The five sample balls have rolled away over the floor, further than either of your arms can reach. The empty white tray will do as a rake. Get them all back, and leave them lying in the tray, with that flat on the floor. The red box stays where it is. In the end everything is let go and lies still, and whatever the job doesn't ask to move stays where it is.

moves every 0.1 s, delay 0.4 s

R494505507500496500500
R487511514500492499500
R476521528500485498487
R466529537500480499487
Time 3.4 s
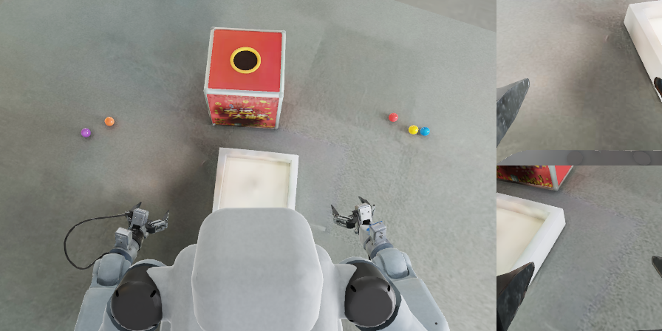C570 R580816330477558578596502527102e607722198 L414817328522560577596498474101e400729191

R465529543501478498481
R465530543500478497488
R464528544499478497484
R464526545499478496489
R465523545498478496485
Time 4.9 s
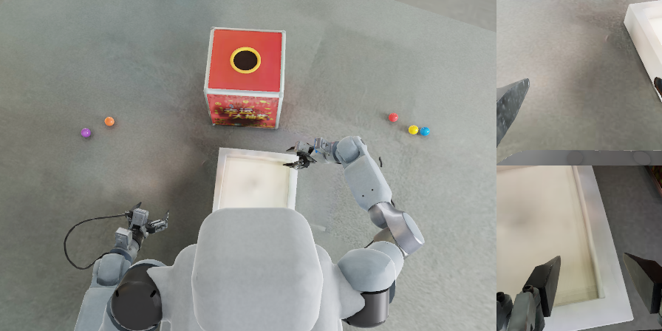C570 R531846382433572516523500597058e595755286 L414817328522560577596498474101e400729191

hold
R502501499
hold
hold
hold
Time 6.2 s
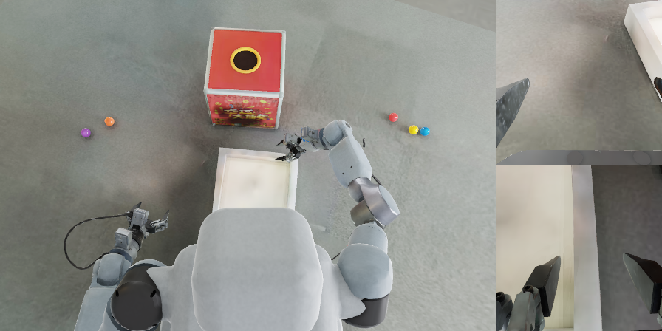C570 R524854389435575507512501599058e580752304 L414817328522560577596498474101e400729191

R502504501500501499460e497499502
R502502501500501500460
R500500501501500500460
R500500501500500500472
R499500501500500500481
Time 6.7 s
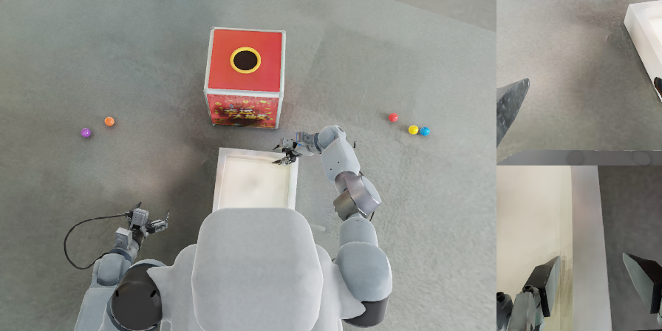C570 R522864389435576506512502599053e570751310 L414817328522560577596498474101e400729191

R500500501500500500481
R499500500500500500481
R499484503
R499469506
R497467507
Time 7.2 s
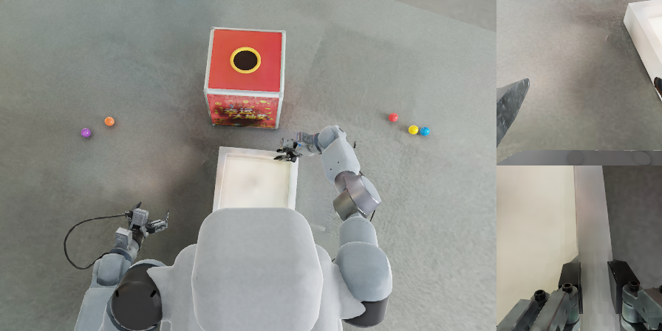C570 R523864389435576507513502599020e570751310 L414817328522560577596498474101e400729191

R493472506
R495485502
R497494502
R498499500
hold
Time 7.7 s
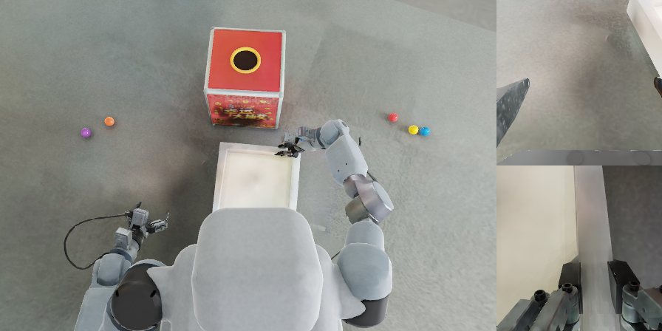C570 R523855390436577507513502599020e578752306 L414817328522560577596498474101e400729191

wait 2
R508493500501501501490
R518488501502501500490
R539478503505502499490
R548468504507502500490
R555464503508502500490
R552463503508502500490
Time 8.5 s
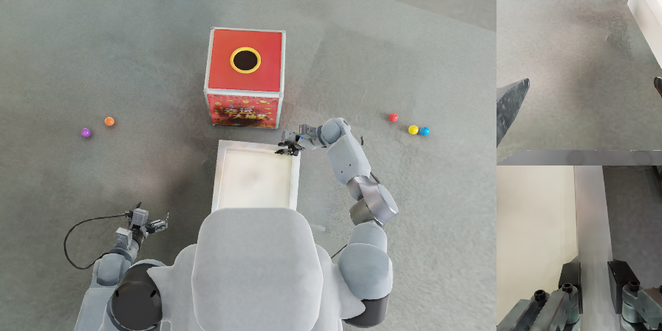C570 R525851391435576508513501599020e582752303 L414817328522560577596498474101e400729191

R552462504509503499490
R552462505510504499490
R552461506511504499490
R551462506511505498490
R551460509511506497490
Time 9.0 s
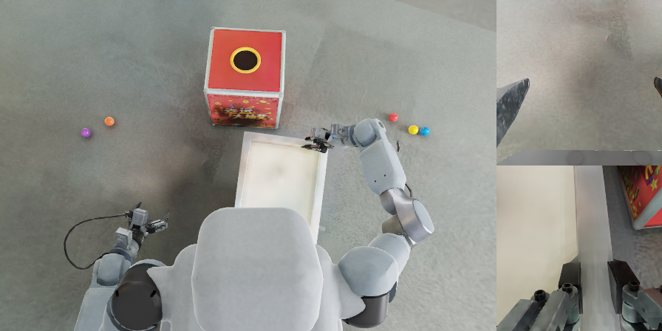C570 R551835391437575520518489598020e602747291 L414817328522560577596498474101e400729191

R549460511511506497490
R547458515512508497490
R546457517512509496490
R543455519513509495490
R541453521514509495490e512486481
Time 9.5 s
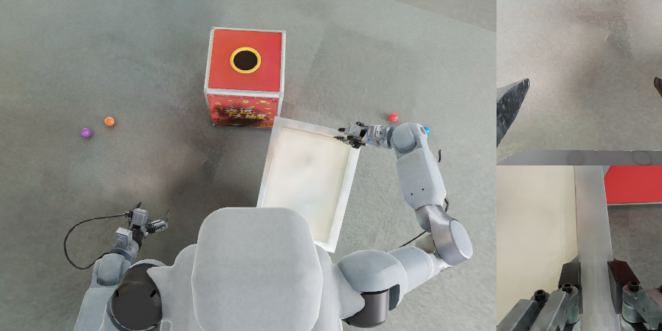C570 R579815394443572540526470592020e618737276 L414817328522560577596498474101e400729191

R539452521514509494490e510487483
R540452523515510493490
R540450522516510492490
R539452521516509492490
R539453519517509490490
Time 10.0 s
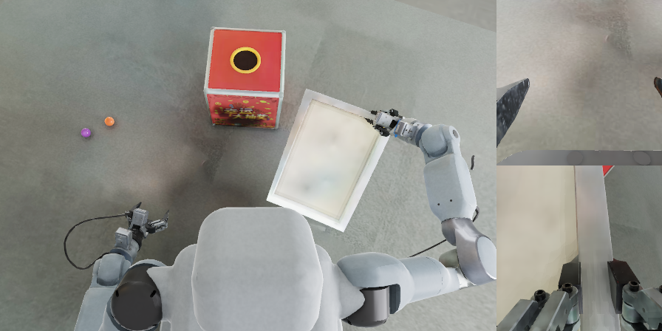C570 R605790405460563566538445575020e626727265 L414817328522560577596498474101e400729191

R541454518517510489490
R541459514517509487490
R542462512518509486490
R541471508517509486490
R540476505516509486490
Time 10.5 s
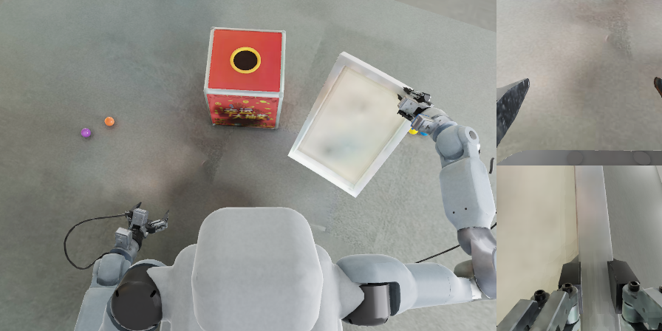C570 R625767414482547586538422550020e630721259 L414817328522560577596498474101e400729191

R541485501516509485490
R541490498516509484490
R541498493514510484490
R541502491513510484490
R538507489512510484490
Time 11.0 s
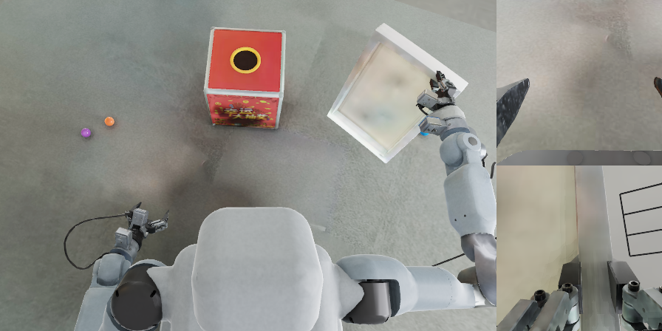C570 R647749418506519598519403517020e630721256 L414817328522560577596498474101e400729191

R537508488512510485490
R530508490509508488490
R526508491507507490490
R517503495505504492490
R511503497503502495490
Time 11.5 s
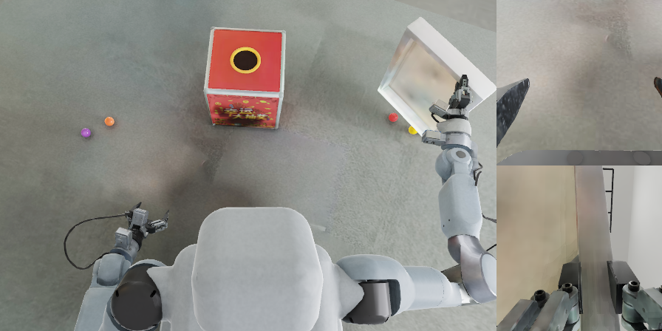C570 R666748413525489596489401491020e626730257 L414817328522560577596498474101e400729191

R505499499
R502498500
R499497501
R498497501
R498497501
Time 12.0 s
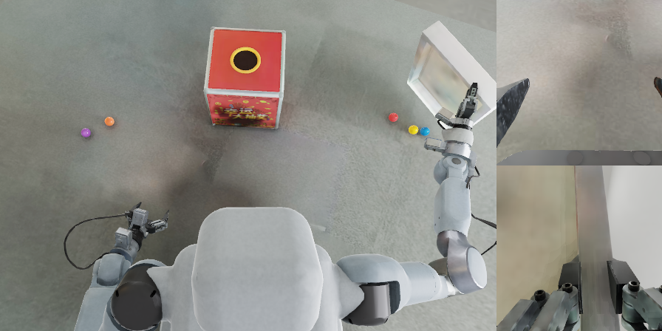C570 R676751409530476592474405484020e621737262 L414817328522560577596498474101e400729191

R498497501
R498497501
R498497501
R499497501
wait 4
R500508500
R500516500
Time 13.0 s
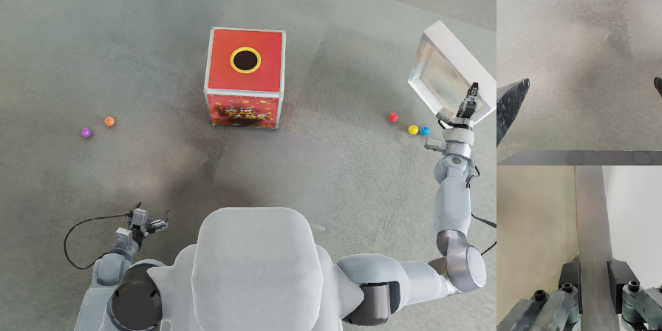C570 R676751409530476592474405483020e621738262 L414817328522560577596498474101e400729191

R499530499
R498537498499501501490
R490526493498501502490
R482509488498501502490
R477497486499500502490
R475497486499499503490
R475498486499499503490
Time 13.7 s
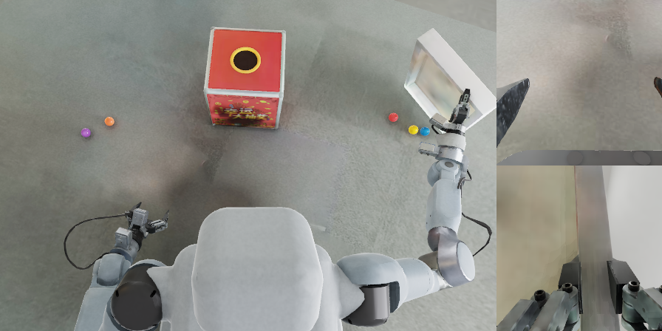C570 R674761409530476592474405484020e618741265 L414817328522560577596498474101e400729191

R475498485499499503490
R474498485498499503490
R473498484498500503490
R472497484499500503490
R472498484499499503490
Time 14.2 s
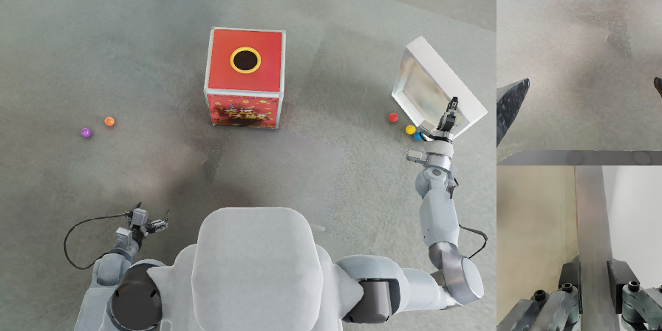C570 R663762402531479593478404486020e620739253 L414817328522560577596498474101e400729191

R473498484498499503490
R473498484498500503490
R472498484498500503490
R472499484498499503490
R473498484499499503490e495502481
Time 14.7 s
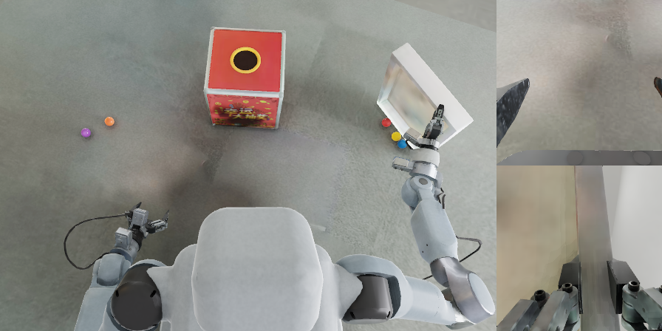C570 R650761395532483593482402489020e622736243 L414817328522560577596498474101e400729191

R473499483499500503490e492505480
R474499483498501503490
R473498484498500503490
R473497484499499503490
R474499484499500503490e488509480
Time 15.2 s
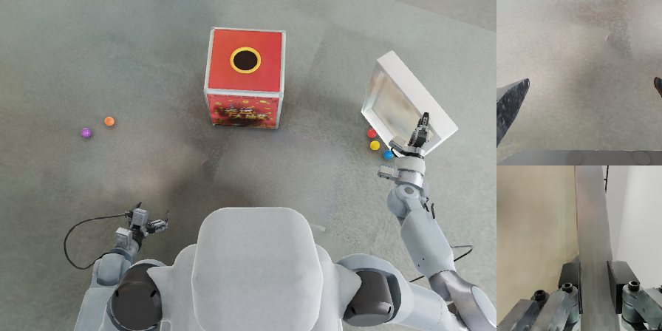C570 R636760387533487594487401491020e621733235 L414817328522560577596498474101e400729191

R476500485498500503490e484513479
R479499485499500503490
R481497486499500502490
R480500487499500503490
R480497488499500503490e481513481
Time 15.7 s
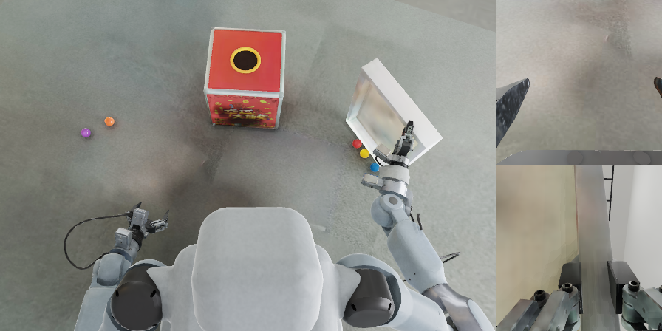C570 R623759380533492594491401494020e618735227 L414817328522560577596498474101e400729191

R481495489e478515479
R493474496499499502490
R499455504500496501490
R475463503501488501490e501490488 L501495505503502503500
R449488498500481502490e494496484 L502489510505504506500
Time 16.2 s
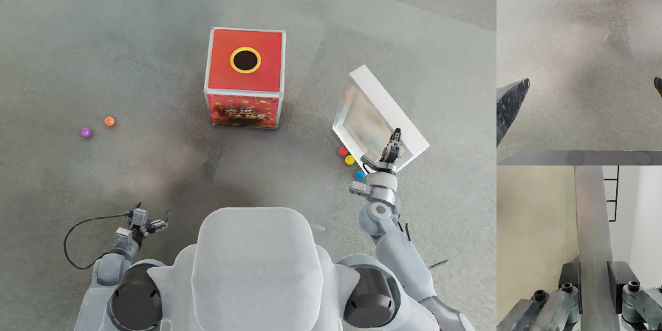C570 R611758373533495594495400496020e613737220 L414817328522560577596498474101e400729191

R441502493498483502490 L505479520510507510494
R438499494498485500490 L507469529514510514494
R431500496497485501490 L507467531515511515492
R432501497497486501490e500507509 L507466531516512515495
R431498499498486502490e496515513 L507467530516512515492
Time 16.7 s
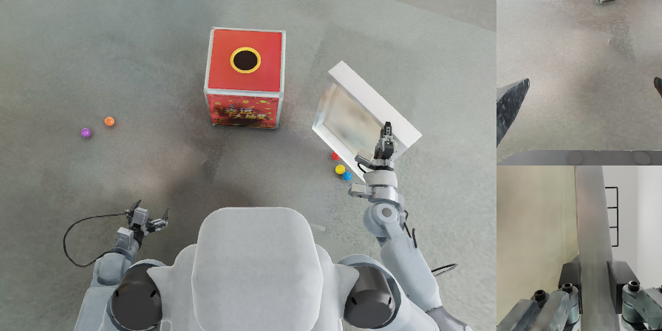C570 R597747374514496599499400497020e612735216 L414814330521557580595506470101e399729191

R432498501499487503490 L506467529515511515494
R432498504500487502490 L505468527515511515492
R432500506500487502490 L506466527516511515495
R433499508500488502490 L505467526516510514492
R434500509500488501490 L505467526515511514494
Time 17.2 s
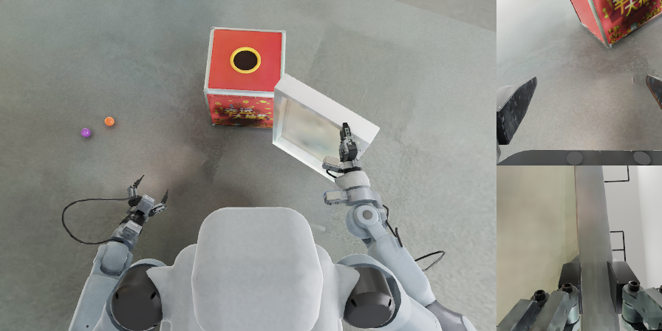C570 R564747375489501599500400501020e613737221 L418797345526538588580542458090e394731197

R433498509500488501490 L504467525515511515492
R433499509500488501490 L503465525516510516495
R433497509500488501490 L503464524516510515492
R434498510500489501490 L503463523516511515494
R434496510501489501490 L502462523516511516492
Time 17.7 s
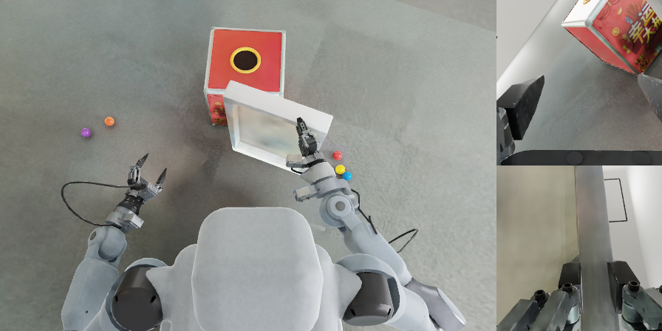C570 R529747379467501594502400501020e608749236 L422780358538520590556573460079e388734205

R433498510500489500490 L501462523516510515495
R437498510500490499490 L501463521515510514493
R440496509500490500490 L501465519514510514495e475486529
R451497508500492500490 L500470516512507512494e474480526
R461498506500494500490 L502479511509506509500
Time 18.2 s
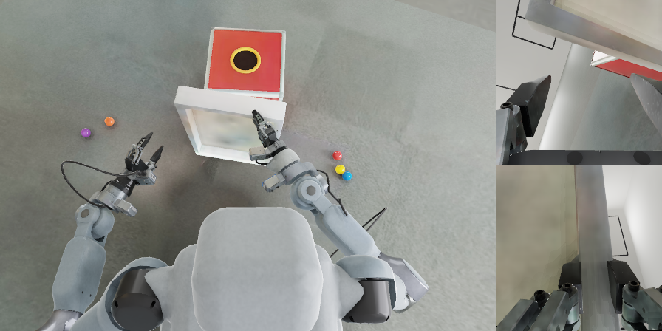C570 R495746385448500585502400501020e595762255 L426762369553507585525594477068e381735217

R474500504499496499490 L502488507505504506500
R483500502 L500491506503502504500e486483512
R493499501 L500495503e488484508
R497500500 L500502499
L500505498
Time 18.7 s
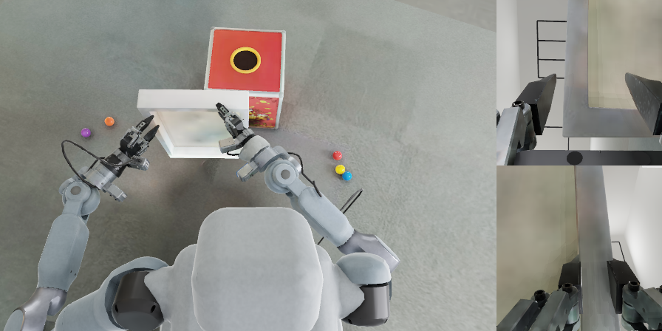C570 R470745389436500577501400502020e583767270 L427748376564501577503600497060e372731229

L499502499
L499502500
hold
hold
hold
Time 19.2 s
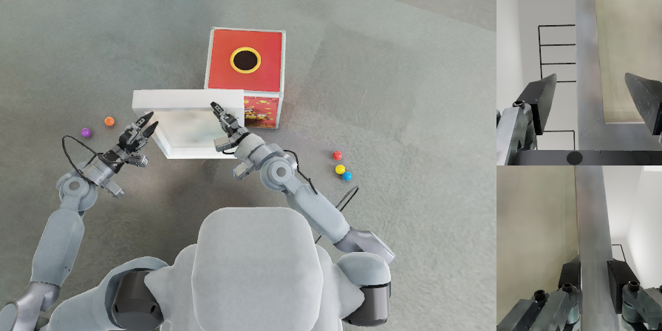C570 R467745390435501576501400502020e580767273 L427746377565501576500600499060e369727232

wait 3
L504500505
L508500510
L514499518e492497522
L519499524e493500528
L519499521
L515500518
L508499513
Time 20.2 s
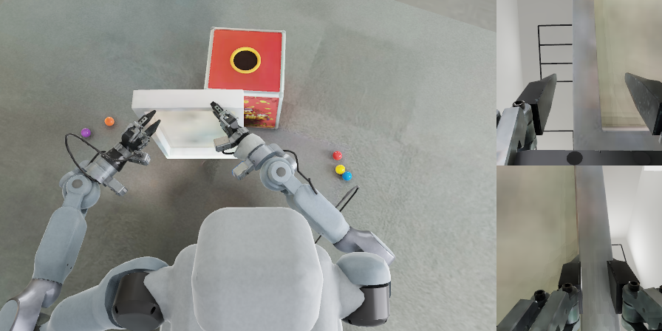C570 R467745390435501576501400502020e580767273 L429747380565501576501600498060e369728235

L505499508
L502500504500500500460e498498506
L501500502500500500460e497496504
L499499501500500500460
L500499501500500500471
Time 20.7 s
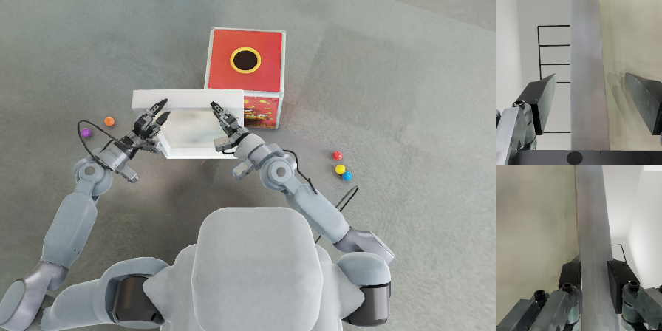C570 R467745390435501576501400502020e580767273 L437746388565501576501600499060e368730244

L500500501500500500482
L500500500500500500481
L499500500500500500481
hold
hold
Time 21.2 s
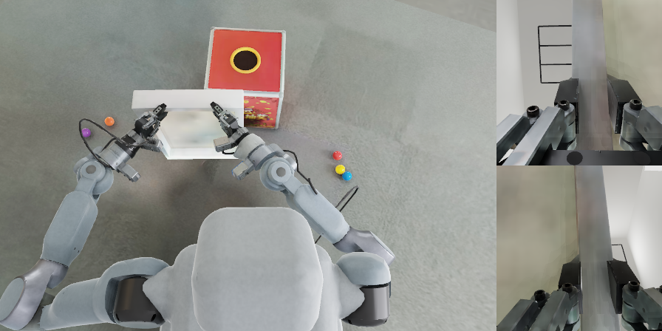C570 R467745390435501576501400502020e580767273 L437746389565500576501600499020e368730245

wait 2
R500500500500499500539
R500500500500499500539
R501501501500500500532
R501502501500501500513
R501503501
R501504500
R501505500
R501505500
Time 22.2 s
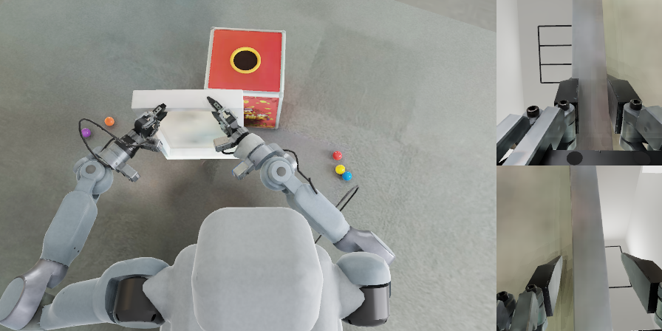C570 R466744390435500576501400501056e581767273 L437747389565500576501600498020e368730245

R508504492
R516504484
R530505471499501500500 L490499502500499501490
R540506461498501502500 L478498505500498502490
R547517470493504508500 L455497511500495503490
R551527484489508513500 L439497514500493504490
R553536492487510514500 L431497516500492505490e488474504
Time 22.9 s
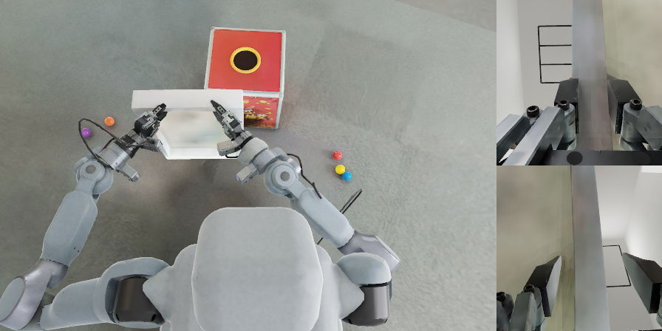C570 R471744385435500576502400501057e584766268 L436746389565501576501600499020e367729245

R553537494486511515500 L431498516500491505490e489475506
R554538494486511515500 L432499518501489504490
R553538493486511515500 L433499520502488503490
R553538493485512515500 L433498525505485503490
R552536493486512515500 L434497528507482502490
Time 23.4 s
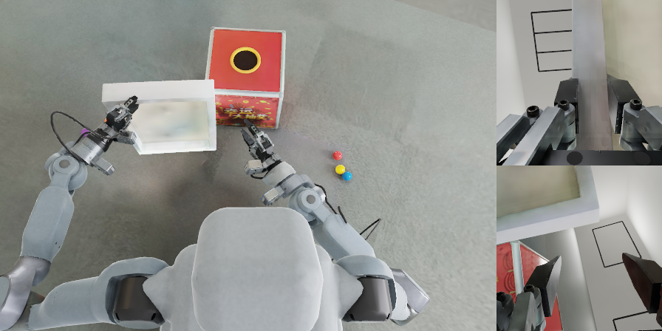C570 R495753374444497583524404513057e596760244 L412744395557504582494600499020e364722246

R551534492486513514500 L436502526506481500490
R551535492486513514500 L436502525507480500490
R550532491486513514500 L435503521507480500490
R550532491486513514500 L435505517506480500490
R549530491486514513500 L432505512505480499490
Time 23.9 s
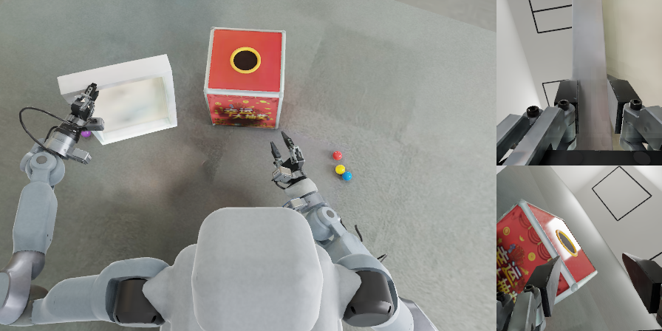C570 R522769370463503593556421525057e597755224 L379744408534501594488599503020e365724250

R548529490486514513500 L432505508504482498490
R546528490486514513500 L435505503503483499490
R546528490486514512500 L437504499503483499490
R545526490487515512500 L449503498503487498490
R545525489487515512500 L459502498502490498490
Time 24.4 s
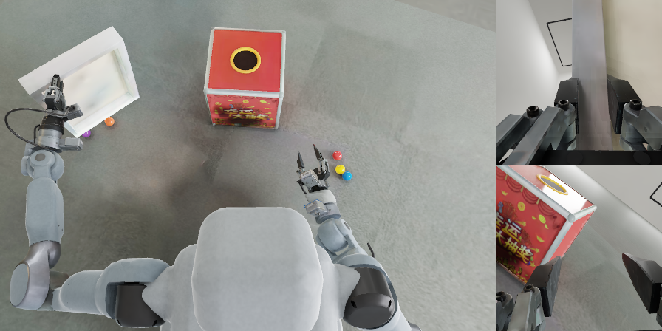C570 R547784365483519597581447524057e592750211 L346747418499491600487599509020e371735258

R544524489486515512500 L472500498501493499490
R545523489486515511500 L483500499501496500490
R543521489487515511500 L493500501
R543520489487515511500 L498500501
R541518490488514511500e498507508
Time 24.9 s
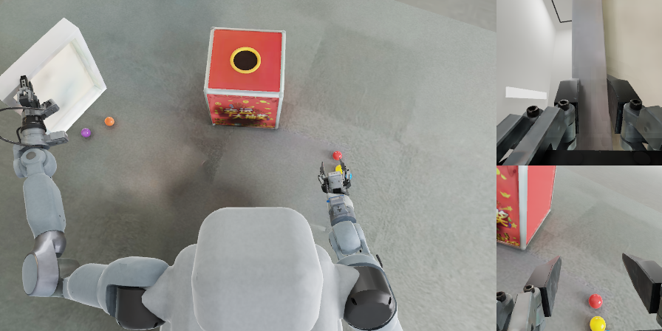C570 R570799359502540592596474509057e585750204 L320749418475488596487599509020e374739265

R541517491488514510500e505506512
R535515492489511507500
R528511495492509506500
R519508496495506504500e518495507
R513506497497503501500
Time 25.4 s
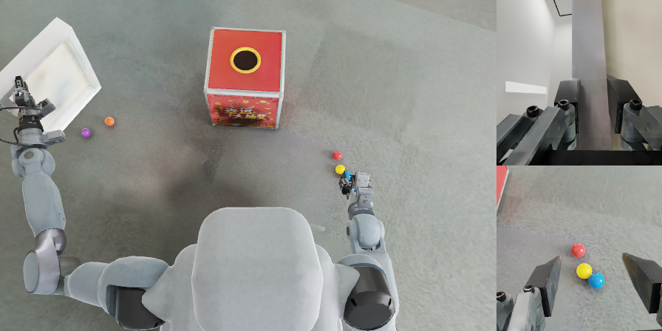C570 R591810352514563576599496486057e580753205 L317749418473487595487599509020e375740266

R505504497
R501503498e508496501
R501502499e508496501
R499503498
R498504497
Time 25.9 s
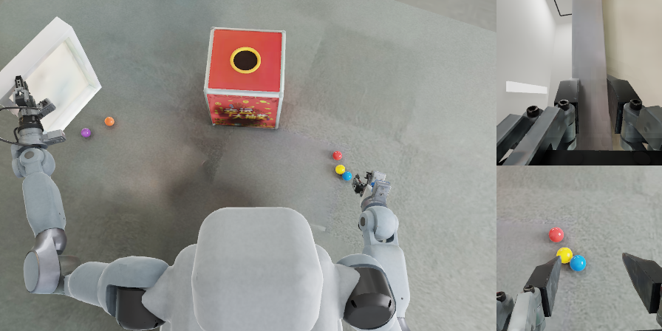C570 R601814349517572568597502474057e585754209 L317749418473487595487599509020e375740266

R499504498
R499503498
R499502499
R499502499
R499502499
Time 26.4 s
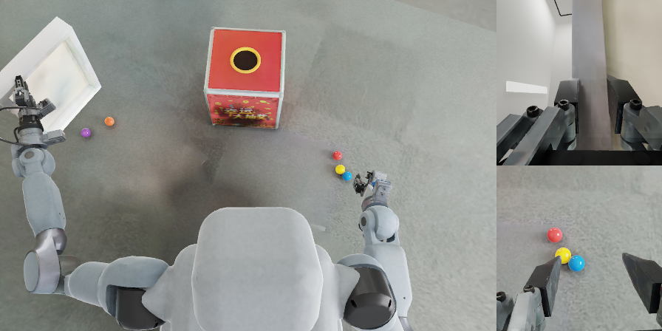C570 R602814349517572567596502474057e587753209 L317749418473487595487599510020e375740266

R499502499
R499502499
R499502499
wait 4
L500508500
L500516500
L501530499
L501537498
L510526492499499498490
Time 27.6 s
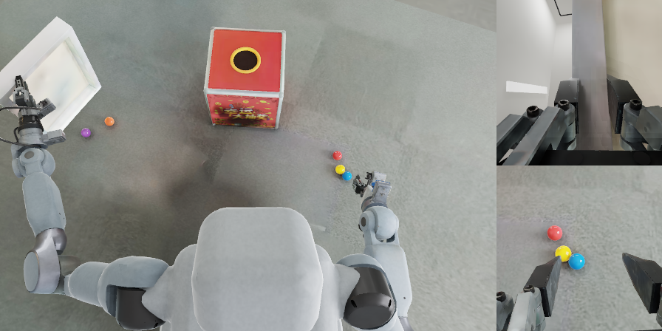C570 R602815349517572567596502474057e587753209 L317749418473487595486599510020e375740266

L518510487498499497490
L526499486
L527497486499501499490
L528499485
L528498485499502498490
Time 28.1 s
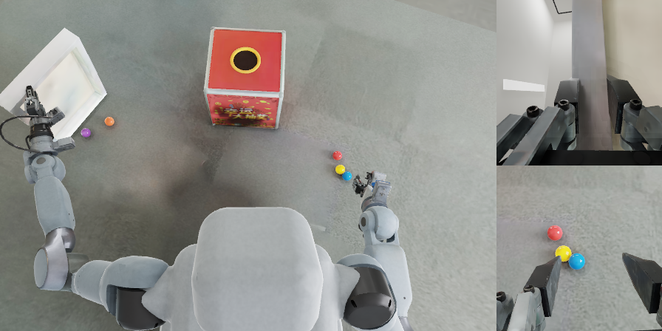C570 R602815349517572567596502474057e587753209 L320761416471488595488599509020e378744267

L529500484499502498490
L529499483499501498490
L531500483
L531499483498501498490
L531500483498501498490
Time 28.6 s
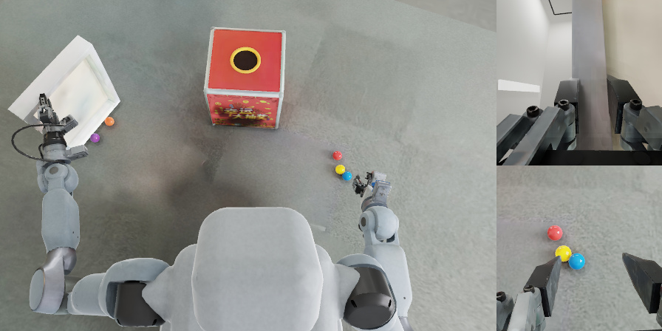C570 R602815349517572567596502474057e587753209 L332761408472490595491599507020e377744253

L531499483499501498490
L531500483499501497490
L531500483
L531500483499500498490
L530501482498500498490
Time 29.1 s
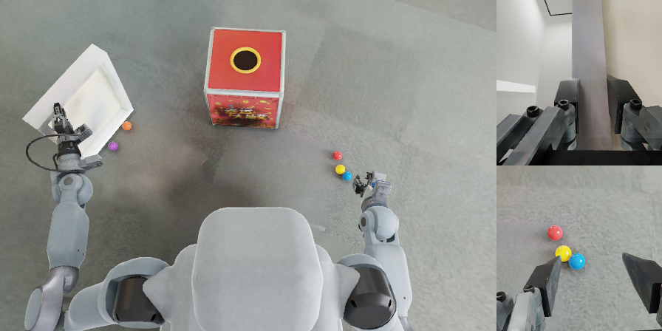C570 R602815349517572567596502474057e587753209 L346760399472493596493600505020e377743241

L531500483498501498490
L530499483499501498490
L528499484499501498490
L525500485
L524500486499501498490
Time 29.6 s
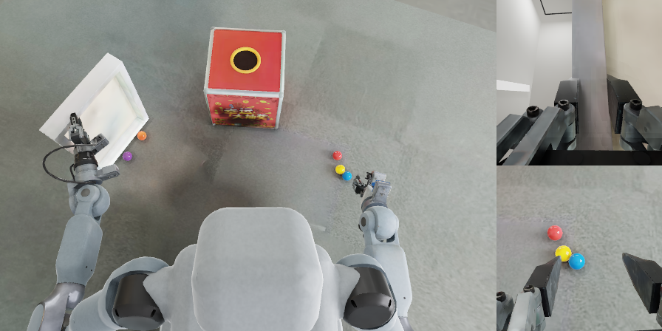C570 R602815349517572567596502474057e587753209 L360761390471496596497600503020e380742231

L524501486498501498490
L519494489
L515487492499500498490e507501489
L504476498e504500493
L496468502
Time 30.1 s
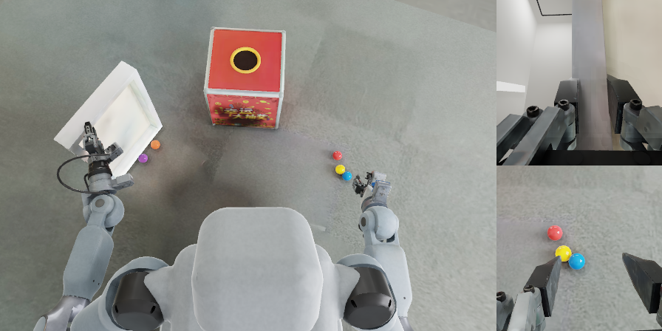C570 R602815349517572567596502474057e587753209 L372761383471499596500600501020e382741224

L494472503
L498483502
L500495500e504503498
L501498499e505504497
hold
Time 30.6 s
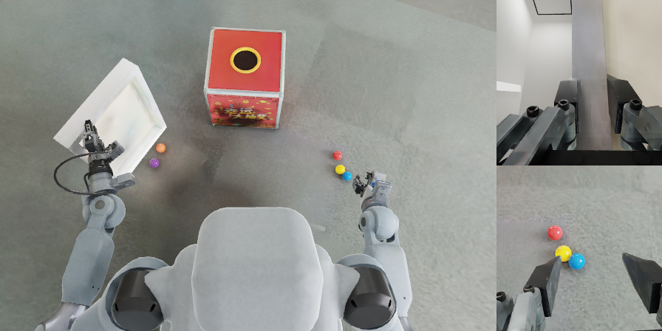C570 R602815349517572567596502474057e587753209 L375751381471500596502600500020e382740220

L501497500
L501498500
hold
hold
hold
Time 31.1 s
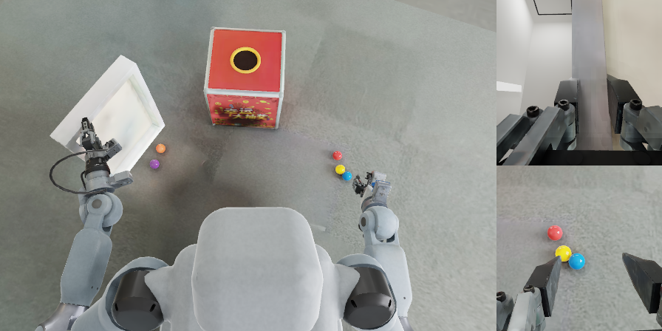C570 R602815349517572567596502474057e587753209 L374749381471501596502600500020e383740220

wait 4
L504500498499501496490
L509500496498501492490
L518501491497500485490
L525502488495500479490e519513489
L531506487495501477490e524517489
